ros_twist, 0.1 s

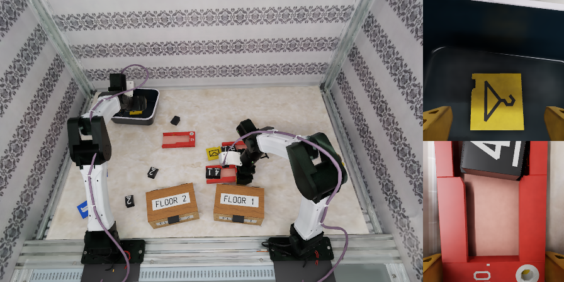R 279 -119 16, -2 34 -94, 100 6 0, 70. L 605 326 53, 62 2 -79, 3 -100 0, 70. Camera -167 -41 893, 56 2 -83, -1 -100 -3

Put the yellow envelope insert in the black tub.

right_twist: {linear: {x: 0.000, y: 0.000, z: 0.000}, angular: {x: 0.00, y: 0.00, z: 0.00}}
right_gripper: {position: 0.061}
left_twist: {linear: {x: -0.057, y: -0.008, z: 0.082}, angular: {x: 0.01, y: 0.31, z: -0.11}}
left_gripper: {position: 0.071}
